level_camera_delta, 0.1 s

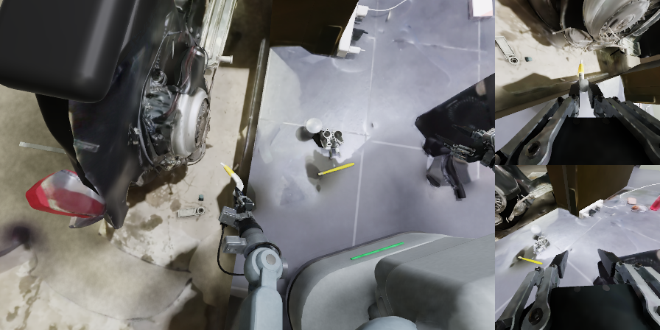R 598 893 262, -44 59 68, 83 -1 56, 59. L -41 992 95, -26 65 72, 33 -64 69, 14. Camera 1284, 0 98 18, 100 0 0

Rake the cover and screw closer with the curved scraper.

R500500500500500500501 L531501497508515501486
